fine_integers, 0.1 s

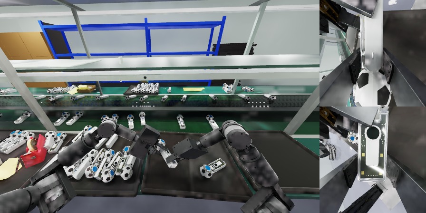R 449 -55 157, 5 70 -71, 36 -68 -64, 42. L 501 -14 157, -1 -80 -60, -31 58 -76, 29. Base. Camera 138 -2 637, 87 0 -49, -1 -100 -2
44908,-5514,15733,-23405,-4095,-2385,4228,50060,-1431,15709,4114,-26570,13199,2923,0,0,0

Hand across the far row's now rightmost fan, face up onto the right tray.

44906,-5516,15731,-23390,-4091,-2382,0,50057,-1431,15709,4126,-26567,13173,4677,-4,5,2
